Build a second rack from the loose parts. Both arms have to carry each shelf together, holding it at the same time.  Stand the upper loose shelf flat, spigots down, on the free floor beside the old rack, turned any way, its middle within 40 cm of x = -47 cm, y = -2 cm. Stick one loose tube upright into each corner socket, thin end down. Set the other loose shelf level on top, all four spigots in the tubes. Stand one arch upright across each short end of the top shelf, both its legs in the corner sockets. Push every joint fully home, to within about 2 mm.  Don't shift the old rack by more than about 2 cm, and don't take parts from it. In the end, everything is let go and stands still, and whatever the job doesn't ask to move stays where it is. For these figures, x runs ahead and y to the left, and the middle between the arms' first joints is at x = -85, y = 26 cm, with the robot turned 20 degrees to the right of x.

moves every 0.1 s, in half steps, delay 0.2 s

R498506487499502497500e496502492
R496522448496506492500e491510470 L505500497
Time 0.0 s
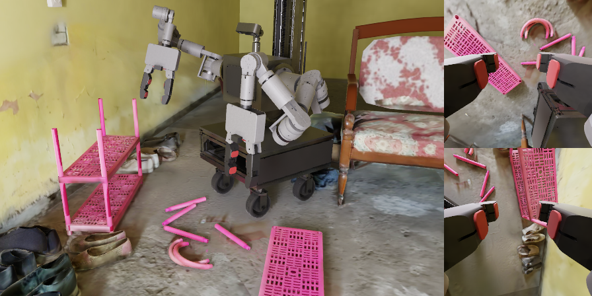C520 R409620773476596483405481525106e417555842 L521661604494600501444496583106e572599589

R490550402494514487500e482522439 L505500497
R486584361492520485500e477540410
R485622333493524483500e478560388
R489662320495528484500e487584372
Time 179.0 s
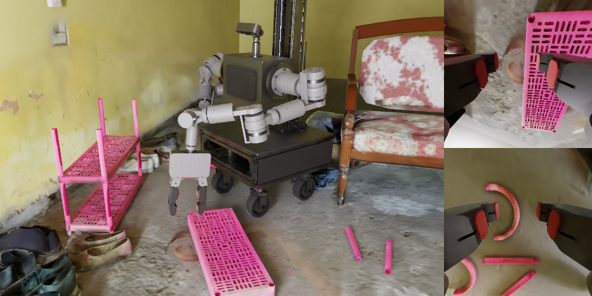C520 R573735890526596506526499403106e476633886 L463722646491600495598510518106e535601626

L519504428495532496500e517490468
L523504423495532496500e519490466
L524504426494534494500e519490468
L527502425494534494500e520490471
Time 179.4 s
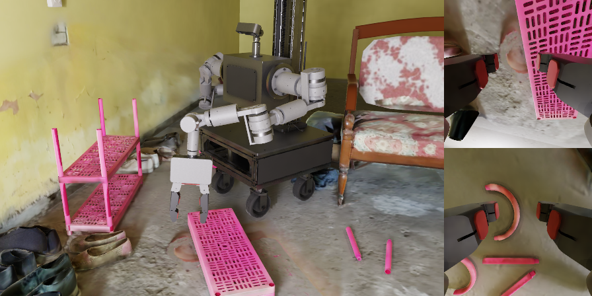C520 R573735890526596506526499403106e476633886 L467723631493599493600507494106e539599620

L529502425496534494500e524490466
L532502422496534494500e526490464
L536502423496536494500e528488467
L537502424496536492500e528488467
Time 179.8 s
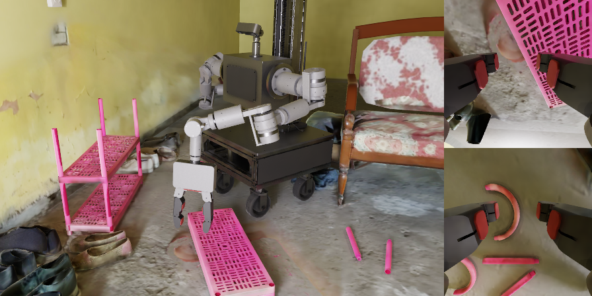C520 R573735890526596506526499403106e476633886 L473724615495599491595502469106e543597613

L539502424498536493500e527490469
L543502428498536493500e531490468
L545500426498536493500e533488469
L546500431498536493500e533488471
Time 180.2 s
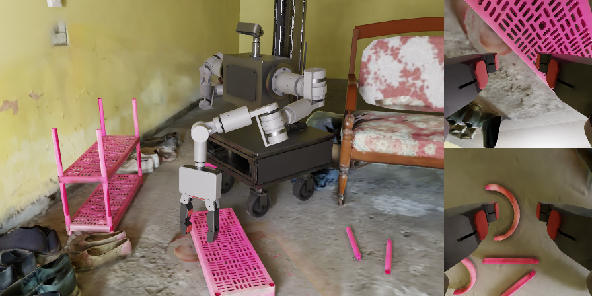C520 R573735890526596506526499403106e476633886 L481724600498599489583496444106e549595606

L547502433500536494500e535488471
L551502435500536494500e535488471
L553500435500536494500e537490472
L553500440500536494500e536490474
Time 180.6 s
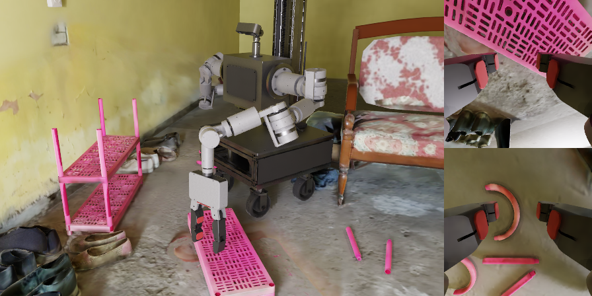C520 R573735890526596506526499403106e476633886 L491725585500599489564492424106e556592600

L555502442502534494500e537490476
L553502446502534494500e537492478
L555502448502532494500e537492478
L555502453501532496500e538490481
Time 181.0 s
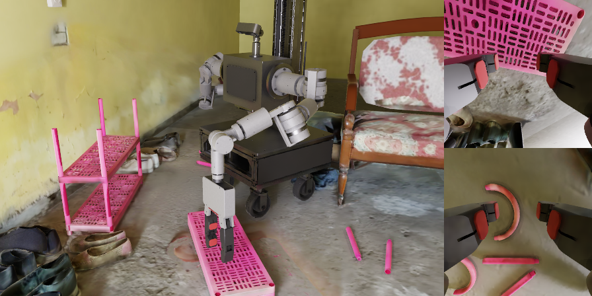C520 R573735890526596506526499403106e476633886 L502725572502599490541490409106e564590595

L557502455503532497500e540490479
L554502457503532497500e537494483
L553502460503532497500e534496486
L554502465503530497500e534494486
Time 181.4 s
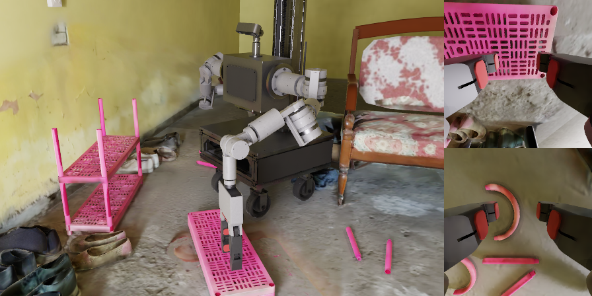C520 R573735890526596506526499403106e476633886 L514726563502600491517491402106e572588591

L554504469505528497500e533496488
L551504472505528497500e533496490
L549504474503528499500e533496490
L548504476503526499500e535496490
